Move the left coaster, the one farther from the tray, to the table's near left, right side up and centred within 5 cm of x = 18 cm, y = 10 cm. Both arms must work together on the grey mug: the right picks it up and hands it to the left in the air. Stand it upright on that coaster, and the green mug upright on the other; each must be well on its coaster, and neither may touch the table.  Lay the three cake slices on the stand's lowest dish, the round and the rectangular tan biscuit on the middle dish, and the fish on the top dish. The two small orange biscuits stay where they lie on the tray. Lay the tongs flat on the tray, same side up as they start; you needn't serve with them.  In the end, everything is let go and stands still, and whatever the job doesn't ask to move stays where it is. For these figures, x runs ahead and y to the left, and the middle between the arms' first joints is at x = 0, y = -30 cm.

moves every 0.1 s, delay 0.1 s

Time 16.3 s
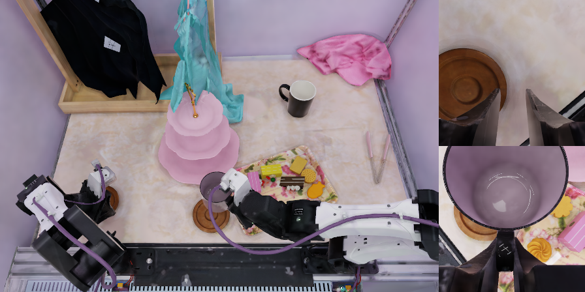C560 R502714327437555555565500576013 L416724332549577542573491432029

L556451535508510498500
L560452537509508496500
L562448540511505495500
L564445542513503495500
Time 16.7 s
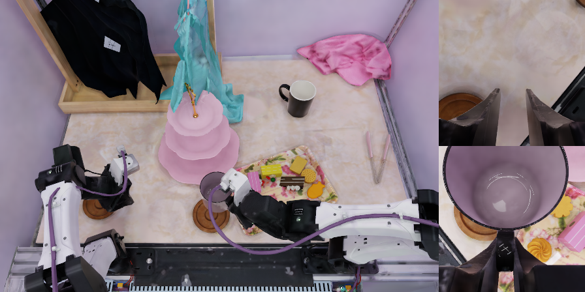C560 R502714327437555554565500576013 L436712336558575532557490419029

L567444540515498494500
L569442540517493493500
L572441539519483490500
L575438541520475488500
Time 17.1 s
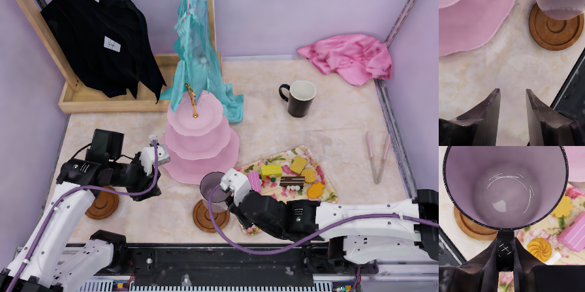C560 R502714327437555554565500576013 L457703338563573526547491412029

L572439540520471486509
L570440540519469485509
L559449531516478486512
L551458520512487488506
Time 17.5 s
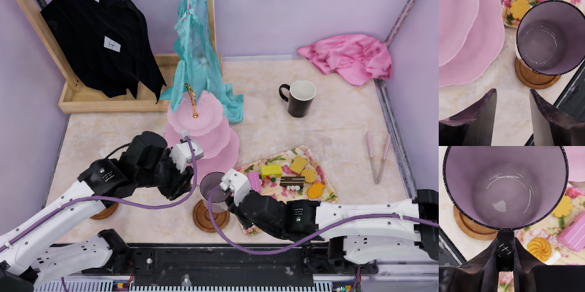C560 R502714327437556554565499576013 L477696339560570539556498417039

L535461517511492488500
L525459518511494487500
L520460520512495487500
L519462518511496488500
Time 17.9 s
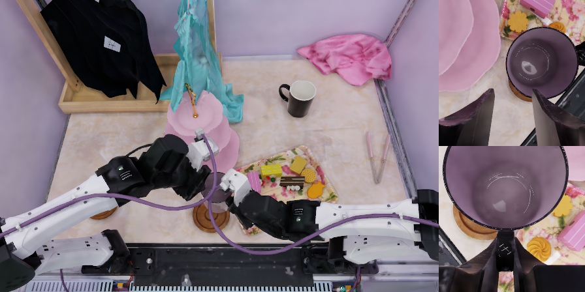C560 R502714327437556554565499576013 L483696339556571542561498421043

L520462517511497488500
L520462517511497488500
L518466516510498488500
L515476512508499491500
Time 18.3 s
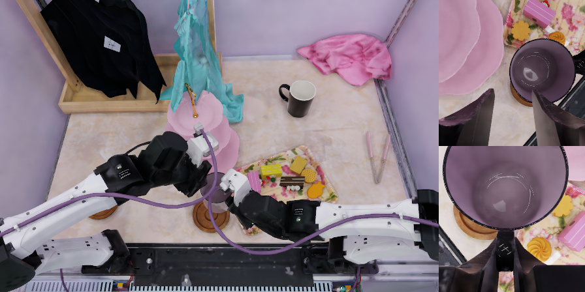C560 R502714327437556554565499576013 L485691341558567546563499422043

L510486508505500494500
L506492505504500496500
L504495502502500497500
L502498500
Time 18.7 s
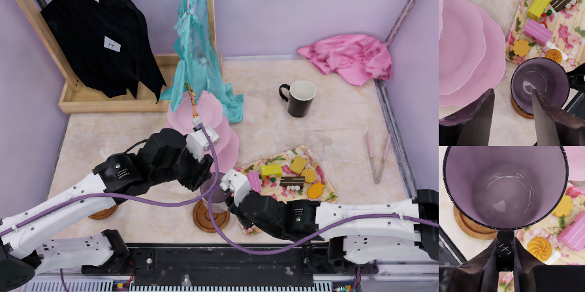C560 R502714327437556554565499576013 L488687344561561550564499423043

hold
L499502498
L498502499
L498502499
L498502499
L498502499
L498502499
L498502499
L499502499
L499502499
L499503499
L499503499
L499503499
L499503499
L504509505502500500500
L509516510505500498500
L510527512505500498495
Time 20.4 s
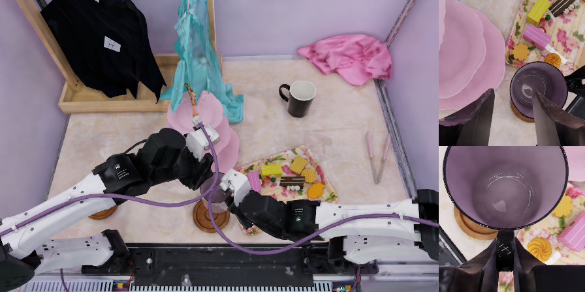C560 R502714327437556554565499576013 L489687344563559551564499423043

L511531513505500499495
L509526511504501500495
L509523509503501500500
L505521507502501501500
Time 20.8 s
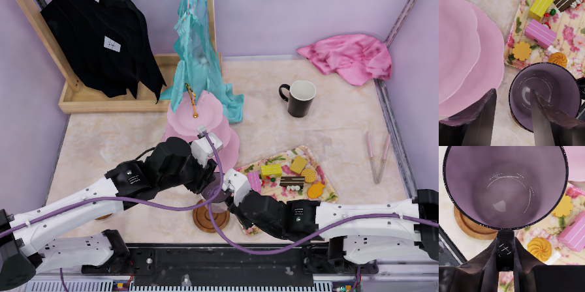C560 R502714327437556554565499576013 L490697345562559551564500423038

L503522505501501502500
L503516504501501502500
L502510504
L502504504
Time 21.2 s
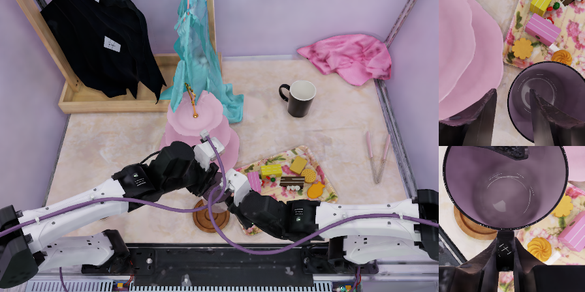C560 R502714327437556554565499576013 L490702345561560551564500423038

L502503504
L502504503
L501504503
L501504503502501502462
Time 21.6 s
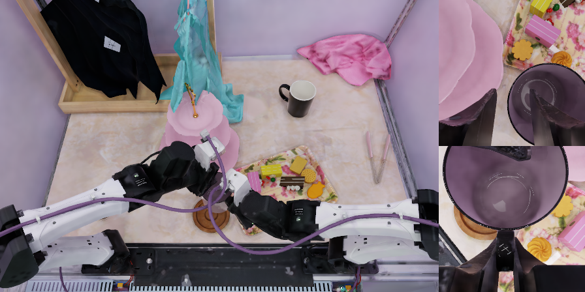C560 R502714327437556554565499576013 L491702346562560551564500423038

L500503502501501502462
L500502502501501501476
R499498500 L500500501500500500495
L500500501500500500495
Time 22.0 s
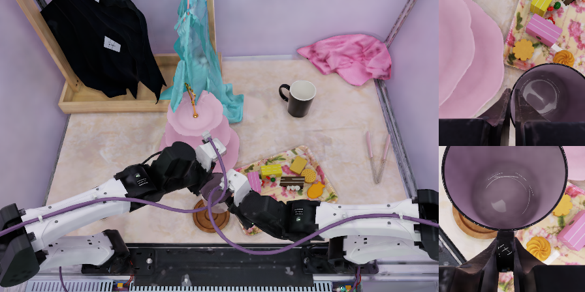C560 R503715327438557554565499576013 L491703346562560551563502422005

R499498500 L500500501500499500495
hold
R499498500
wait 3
R499498500
hold
R499498500
R499498500500500501526
R499498500500500501526
R499498500500500501524
R505507498 L502495500
R511519497498500493500 L504490498501502496496
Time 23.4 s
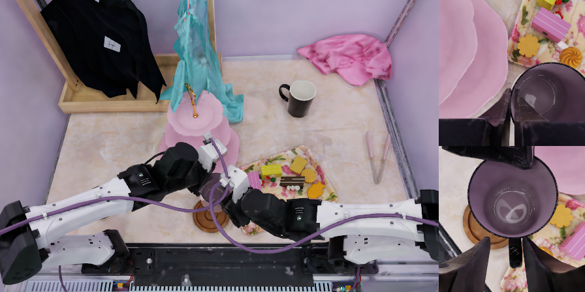C560 R499709328433550555565503576038 L490706347558563552564504423004

R513522496497500491500 L505490498501502496496
R512522496498500492500 L504490499501502496496
R526517491497501488500 L504491499501502496496
R538511486497502485500 L504492499501502497496
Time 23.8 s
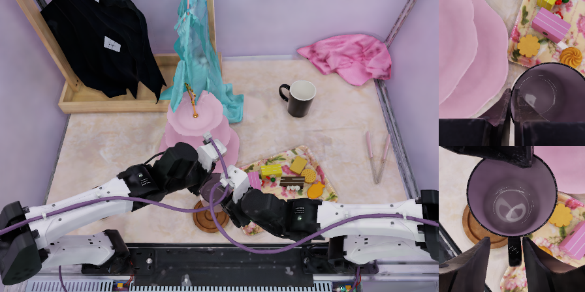C560 R500710327434552555565502576038 L490705347559562552564504423004

R545489480496493486500 L504494499501502497496
R546468480497484489500 L503496500
R533452490497475498500 L487495498498500501496
R521446498499467505500 L470493495496500503496
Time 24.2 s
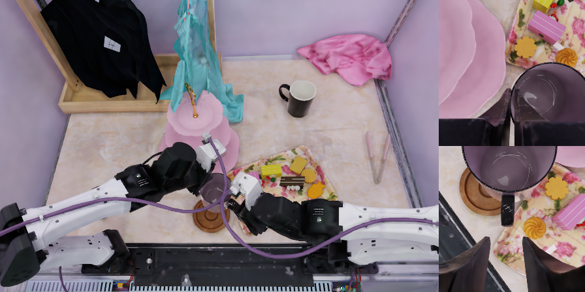C560 R511706321435559547558499581038 L490704346561561551563502422004

R521463510500469506500 L446486492494499504496
R522476512502470507500 L429482489493499505496
R524490513504473507500 L424480489493499503496
R526495514506474508500 L426479489493499502496
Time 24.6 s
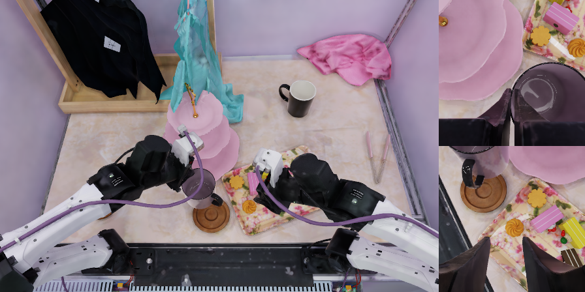C560 R521695330425554537546503589038 L474697347559560554568500426004

R529506516508477509500 L433482493495498500496
R533518517509478508500 L438485496496497498496
R535533517508481505510 L439497497497494498496
R536541516506484504510 L438504497498491497496
